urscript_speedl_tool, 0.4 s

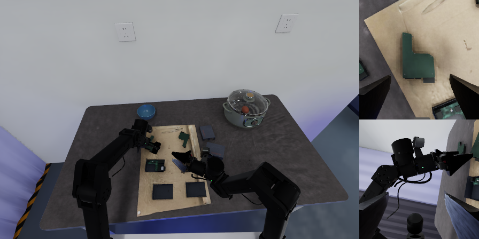R -32 667 374, -91 -9 40, -2 99 17, 85. L -179 777 513, 11 90 42, 91 8 -41, 87. Camera 837, -1 74 67, 100 1 0

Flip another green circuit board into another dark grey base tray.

speedl(in_tool([0.000, -0.001, 0.000, 0.01, 0.00, 0.00]), a=5) # right
rq_move(13) # right
speedl(in_tool([0.007, -0.003, 0.059, 0.01, 0.01, -0.02]), a=5) # left
rq_move(9) # left
